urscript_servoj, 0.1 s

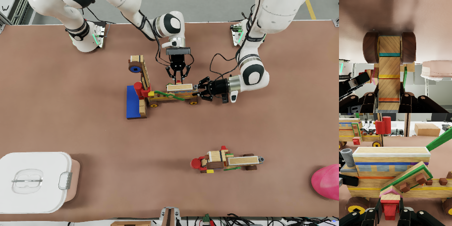R joints 44 44 36 -109 -102 104 139, 336 61 84, 87 4 -48, 6 -100 2, 31. L joints -36 27 14 -140 -112 105 -15, 395 141 96, 5 -97 -25, 100 5 1, 32. Camera 830 28 933, -35 -2 -94, 0 100 -2
servoj([0.7766, 0.7604, 0.6322, -1.9087, -1.7857, 1.8184, 2.4333]) # right
rq_move(167) # right
servoj([-0.6240, 0.4743, 0.2387, -2.4386, -1.9627, 1.8381, -0.2689]) # left
rq_move(163) # left

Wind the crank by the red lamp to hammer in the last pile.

servoj([0.7608, 0.7484, 0.6298, -1.9462, -1.7964, 1.8418, 2.4518]) # right
rq_move(254) # right
servoj([-0.6247, 0.4726, 0.2403, -2.4424, -1.9607, 1.8443, -0.2733]) # left
rq_move(254) # left
